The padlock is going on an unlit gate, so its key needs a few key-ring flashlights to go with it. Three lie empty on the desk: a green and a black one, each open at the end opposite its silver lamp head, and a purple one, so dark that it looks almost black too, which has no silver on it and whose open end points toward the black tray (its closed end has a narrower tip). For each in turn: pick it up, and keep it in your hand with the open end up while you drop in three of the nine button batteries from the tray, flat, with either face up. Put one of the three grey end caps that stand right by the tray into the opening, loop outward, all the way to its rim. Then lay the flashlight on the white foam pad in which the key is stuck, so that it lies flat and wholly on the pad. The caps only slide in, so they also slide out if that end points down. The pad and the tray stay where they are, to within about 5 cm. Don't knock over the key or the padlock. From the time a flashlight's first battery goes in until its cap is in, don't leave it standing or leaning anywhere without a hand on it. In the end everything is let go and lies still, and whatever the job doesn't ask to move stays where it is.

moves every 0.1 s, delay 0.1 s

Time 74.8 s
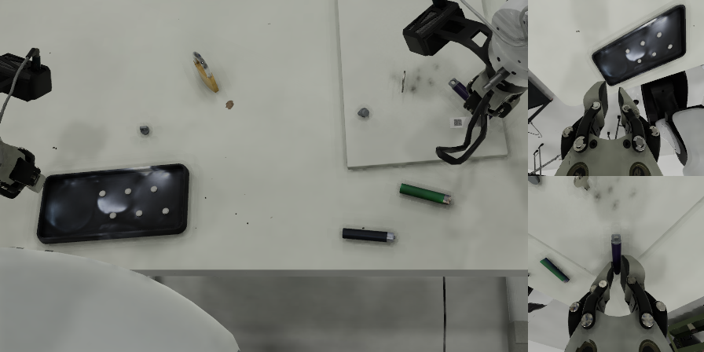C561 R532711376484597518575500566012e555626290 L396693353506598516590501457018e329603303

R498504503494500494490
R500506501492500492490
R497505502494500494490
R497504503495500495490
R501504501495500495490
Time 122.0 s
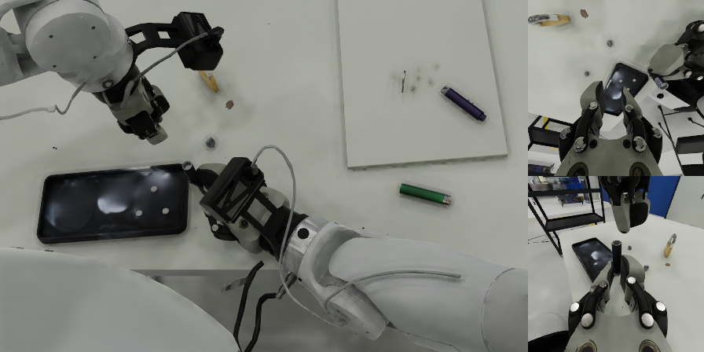C561 R443699354418500557557500582011e543646283 L433694369507600506539503408028e363607328

L481517524499518504500
L483518521498517504500
L490512512499510502500
L492512509499509502500
L493514508499513502500
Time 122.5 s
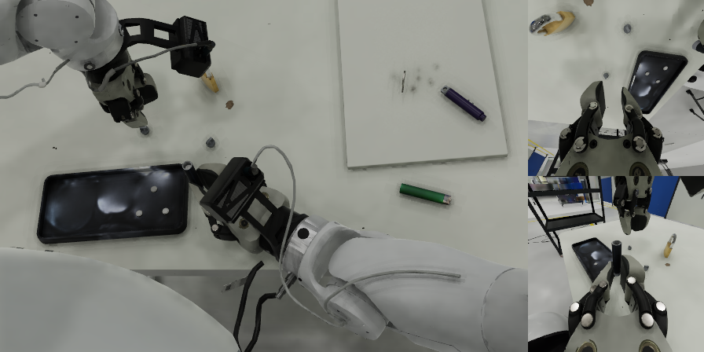C561 R443699354418500557557500582011e543646283 L425701379502600503512503401028e368608330

L492515509499512502500
L496509504499506501500
L498508502499502501500
L499509501499503500500
L498510501
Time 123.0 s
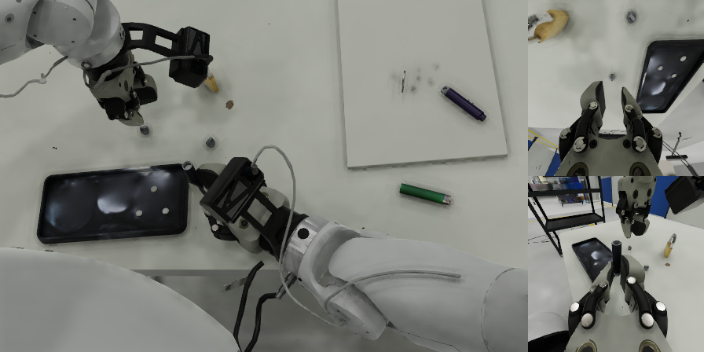C561 R443699354418500557557500582011e543646283 L423705382501600502498502400028e372610330

L498509501500502501500
L499508500
L499508500499503500500
L498508501499503500500
L499506500
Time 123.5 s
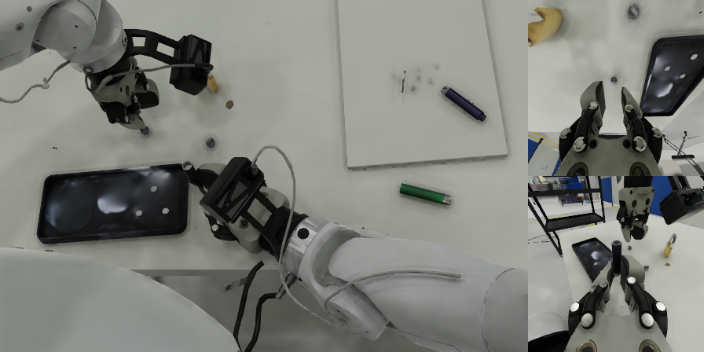C561 R443699354418500557557500582011e543646283 L422709383500600501494501400028e374611330

L501503498
L501501498
hold
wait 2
L500506498500499500482
L500512497500497500482
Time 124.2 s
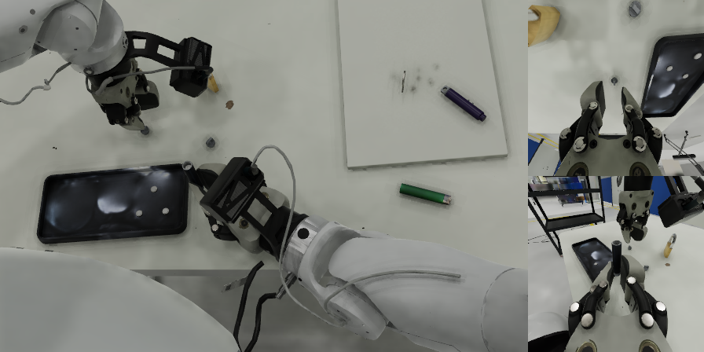C561 R443699354418500557557500582011e543646283 L421710383500600501494501400025e375612330

L500514498499498500488
L500512499
L500507500
L500504499
hold
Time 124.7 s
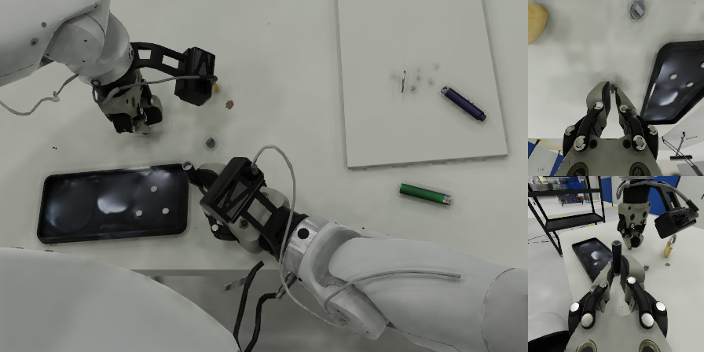C561 R443699354418500557557500582011e543646283 L422715383500600501496501400009e377615330

hold
L500501501500500500492
L500501501500500500492
hold
hold
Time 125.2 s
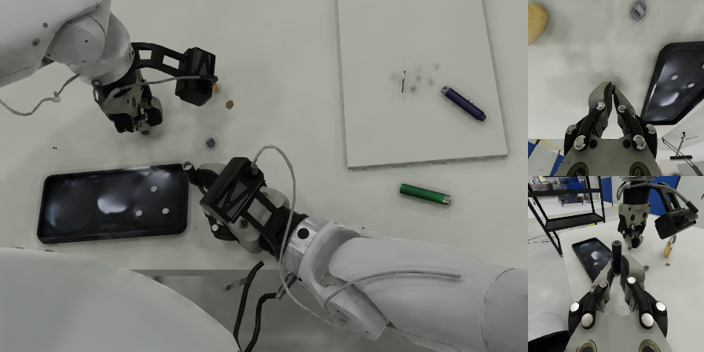C561 R443699354418500557557500582011e543646283 L422715383500600501496501400002e377615330

hold
L500494500
L500488500
L500481501
L500476502
L502468500501498499499
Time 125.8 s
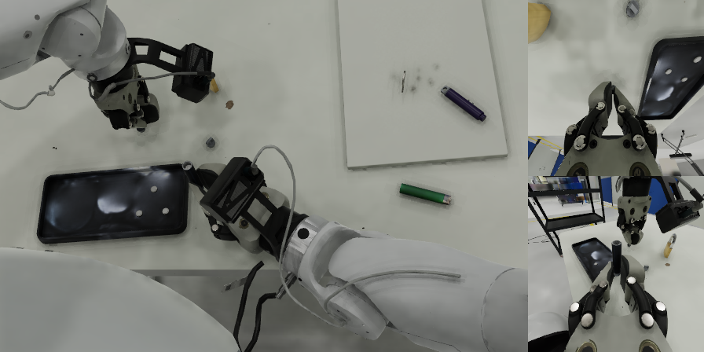C561 R443699354418500557557500582011e543646283 L421711382499600500495500400002e374612330

L504461498
L507463496503492496499
L509468494504485494499
L508473489504484493499
L510475487504484493499
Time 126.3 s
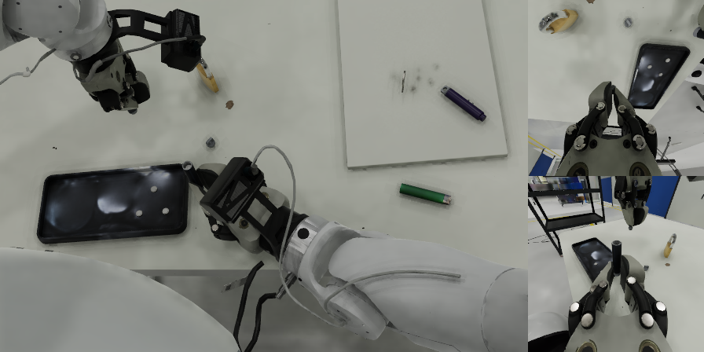C561 R443699354418500557557500582011e543646283 L424696379504600504511504401002e365605329

L512478484503484493499
L513480483503484493499
L513483482504484493499
L514484481504484493499
L515487479503484492499
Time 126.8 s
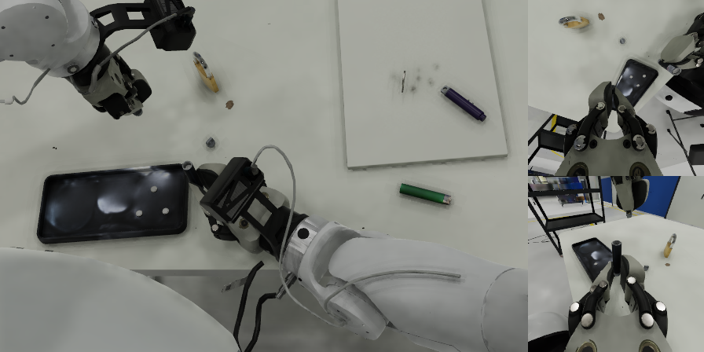C561 R443699354418500557557500582011e543646283 L430686372513598514542507409002e355603325

L515489478503485492499
L515492478503485493499
L515494479503484493499
L515496480503484493499
L513498480503484493499
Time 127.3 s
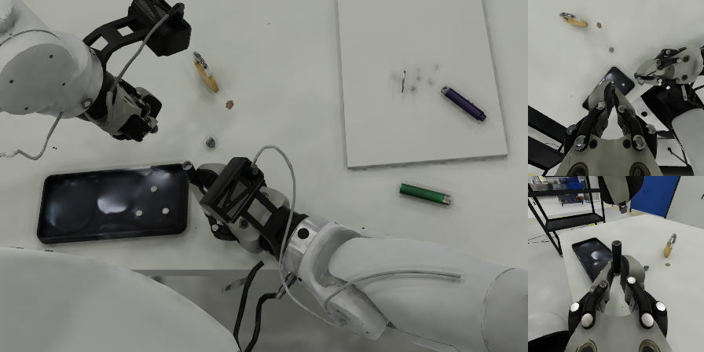C561 R443699354418500557557500582011e543646283 L436682362520595526568506427002e350605322

L509499487501491495499e497513495
L507501488501494496499e498513495
L507501491502492496499
L508502487501492496499
L506500493500495498499
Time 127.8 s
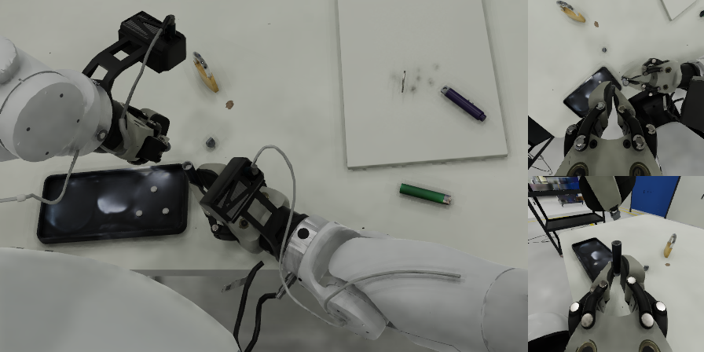C561 R443699354418500557557500582011e543646283 L440683356522592533580502440002e349611320

L505502494
L504503496
L503505495
L503505495
L504505495
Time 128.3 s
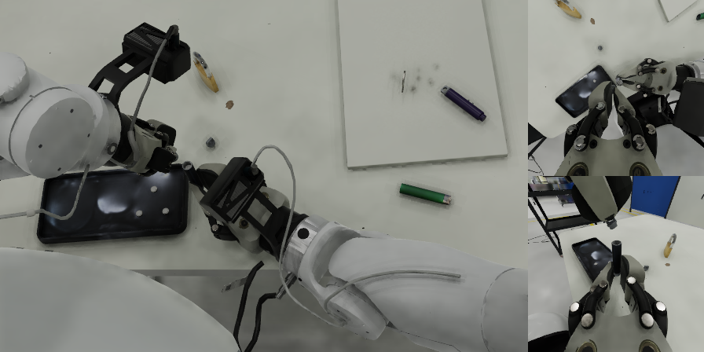C561 R443699354418500557557500582011e543646283 L442684354522592533582501443002e350613320

L503503497e501509497
L501501498e500508497
hold
hold
hold
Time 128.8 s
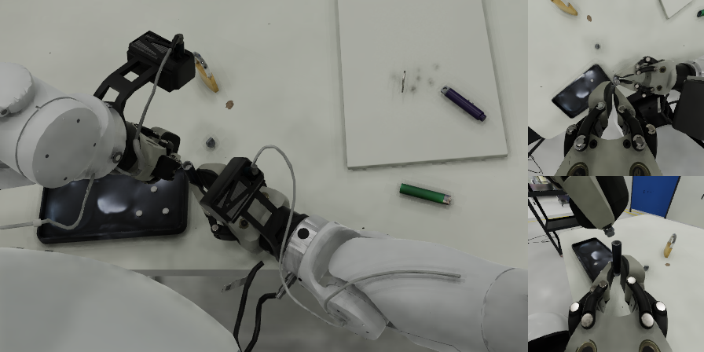C561 R443699354418500557557500582011e543646283 L443686353522592533582501443002e351616320

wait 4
L503501501
L507503502
L507504502
L505504501
L502504501
L501504501
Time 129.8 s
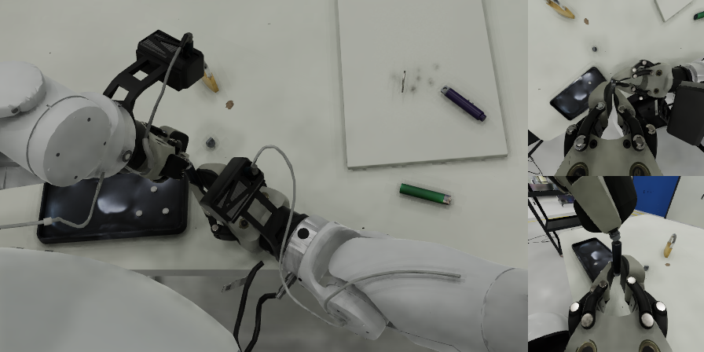C561 R443699354418500557557500582011e543646283 L445686353523592533582501442002e353617321

L500503500
L500503500e499508496
L500503499e499508496
L500503497
L499502498
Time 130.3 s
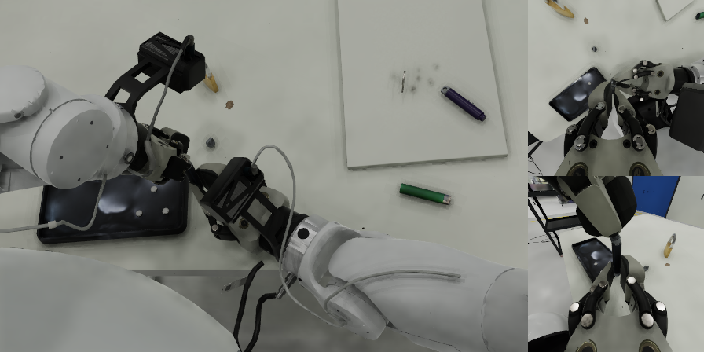C561 R443699354418500557557500582011e543646283 L445687353522592533582501442002e353619320

L499501498
L500501499498500501499
L500502499495500503499
L501502500490500506499
L501502501487500509499
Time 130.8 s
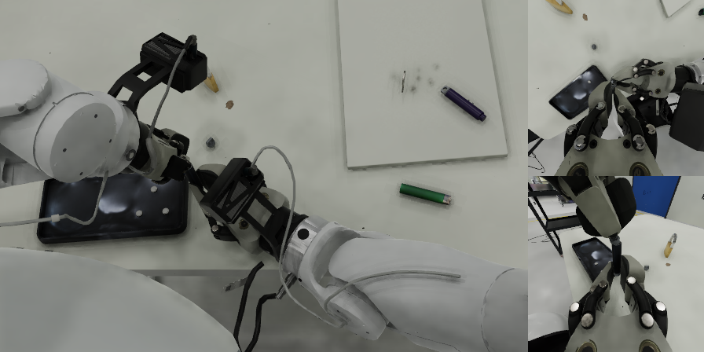C561 R443700354418500557557500582011e543646283 L445688353519594529582501442002e355618321

L502501502486500510499e527494516
L502502503486500510499e529492515
L503502503485500509499
L503502503486500510499
L502501502492499506499
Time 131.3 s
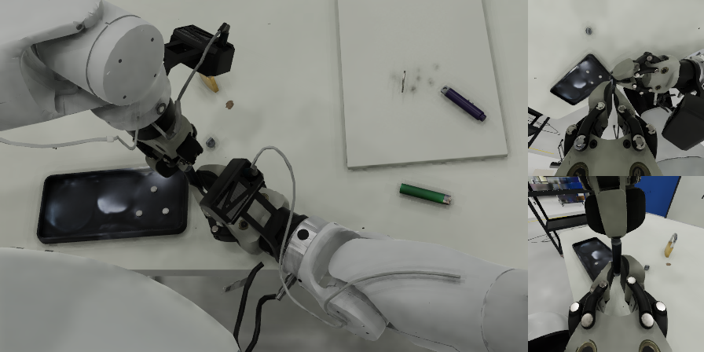C561 R443700354418500557557501582011e543646283 L445689353502600504581501442002e367614328

L502501502e508492505
Le502494502
hold
hold
hold
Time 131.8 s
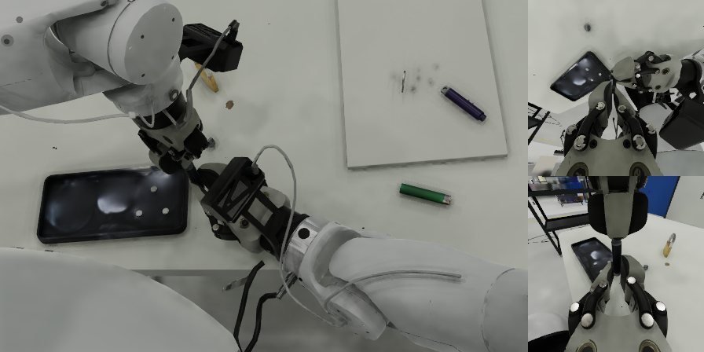C561 R443700354418500558558500582011e543646283 L445689354499600500582501442002e372612330

L500500500500500500517
L500500500500500500517
L500500500500500500513
hold
hold
hold
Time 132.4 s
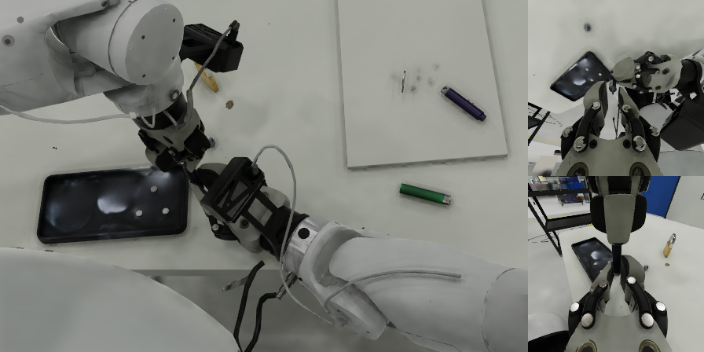C561 R443699354418500557557500582011e543646283 L445689354499600500582501442018e372611330

hold
L500494500
L500488500
L495491499
L489496499502500499500e487485500
L483505497503500498500e479487497
L478509498504500498500
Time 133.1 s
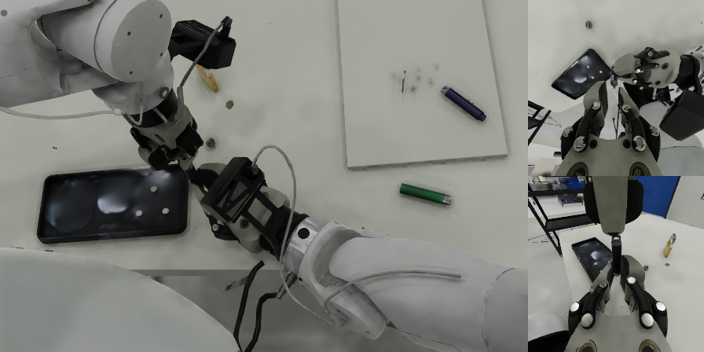C561 R443699354418500557557500582011e543646283 L443687353500600501581500442018e368609330

R513495503 L476513496503500498500
R527490506499500499490 L476516495503500498500
R525492508 L484511496
R527496509497502494490 L488510496501500500500
R531498508493502491490 L489511498502500499500
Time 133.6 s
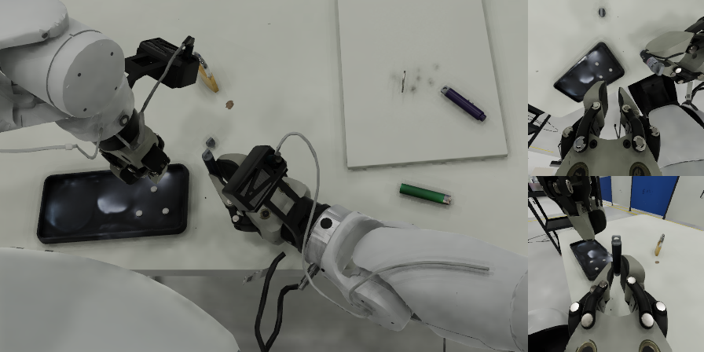C561 R450697355418503557557501582011e549642282 L434692353504600506582501442018e358609326

R539496511493502490490 L485514496502500499500
R539497511494502490490 L485514496502500499500
R539498512494502490490 L486514496502500499500
R539499512493502491490e520482488 L487514497502500499500
R527498509496502494490e513490490 L491510497
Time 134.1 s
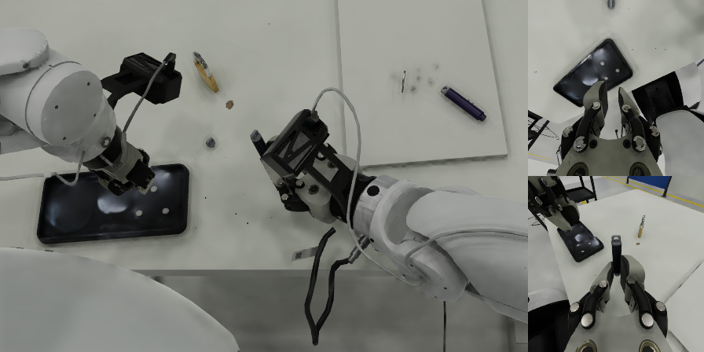C561 R467697359422524557560503580011e560632279 L428698352506599511582501442018e352611322

R527498509497502494490 L492510497501500499500
R532502508494502492490 L492512498
R540501513493503490490 L490516497501500499500
R527499510496502493490 L493511498
R526499511496502493490 L493511498
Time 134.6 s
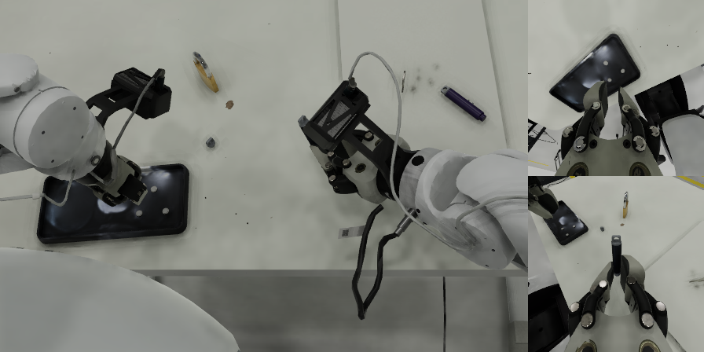C561 R482698362427539556562503578011e566625276 L425704352508599513581501442018e349614319

R531503510493502491490 L495512499501500499500
R536501513494502490490 L494514498
R537503515492503488490 L494515498
R538505516490503485490 L496515499
R532505516490503484490 L498510499
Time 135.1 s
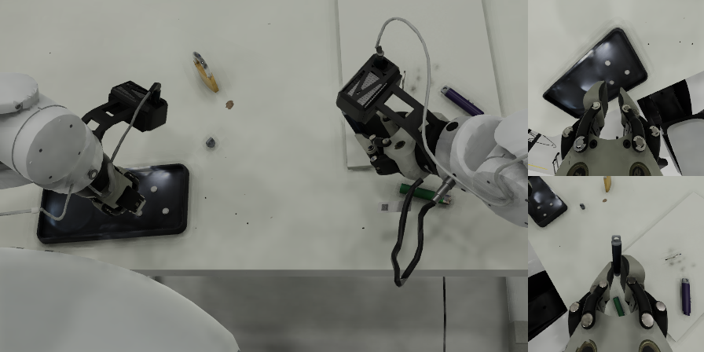C561 R497701366437559550565504576011e568620276 L422710351509599514581500442018e348616318

R525505515490504485490e496497510 L500504499
R514506512489503485490e492501514
R509506510489503485490
R503505508489503485490
R500504508490503485490
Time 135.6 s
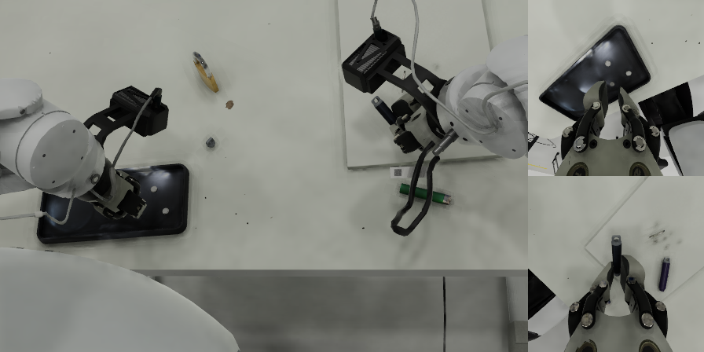C561 R507706370460584537570502571011e565618283 L422711351509599514582500442018e348617318

R498508506489501486490
R497511505488500486490
R498511505487500486490
R497509505488500487490
R499505505493500492490
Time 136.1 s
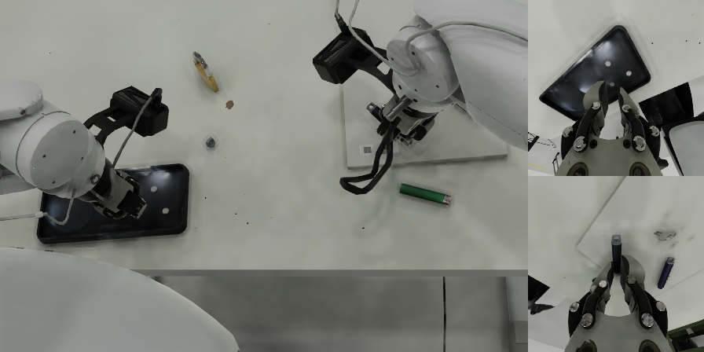C561 R506712371485598514571501570011e552618297 L422711351509599514581501442018e348617318

R499505503495500493490
R502506501493500492490
R499505502494500493490
R500504503495501494490
R500505502495501495490
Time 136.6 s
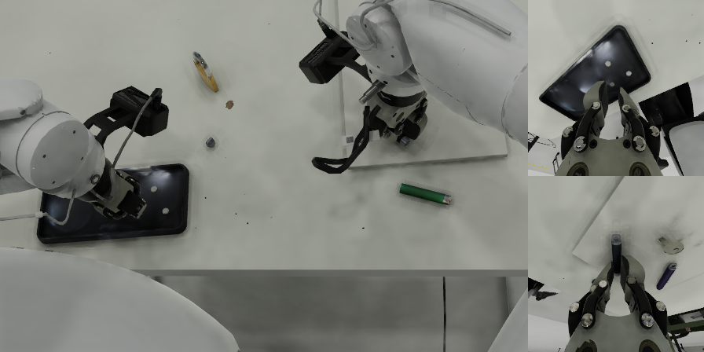C561 R506714371495600505571500570011e543619304 L422711351509599514581501442018e348617318

R500504502496500495490
R500504502496500495490
R501502501498500497490
hold
R502501500
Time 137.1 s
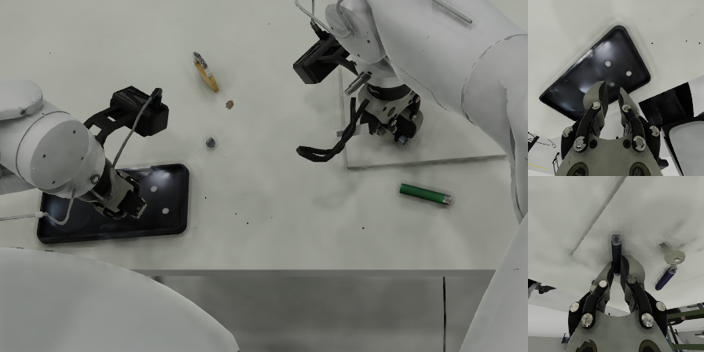C561 R505715372501600499571500570011e536620308 L422711351509599514581501442018e348617318

R502501500
R502501499
R502501499
R502501500
R502501500
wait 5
R501501499500500500514
R501501499500500500513
R501501499500500500511
hold
hold
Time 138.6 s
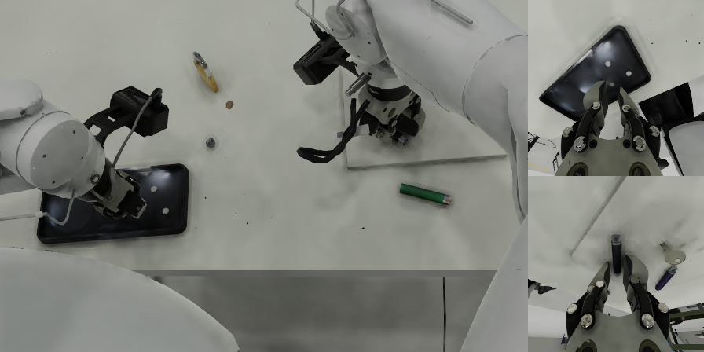C561 R505715372501600499571500570022e536620308 L422711351509599514581501442018e348617318

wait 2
R501493500
R501485500
R502473495500495500507
R503464492501490501507
R509470482501487502500
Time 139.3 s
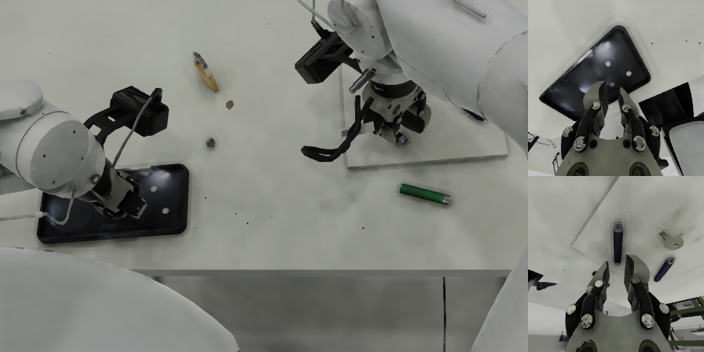C561 R507710370502600498568500573027e541617306 L422711351509599514581501442018e348617318

R513479475501486502500
R513487474500487501500
R512496476501488501500
R511502477501488501500
R510505478500490501500e516493487
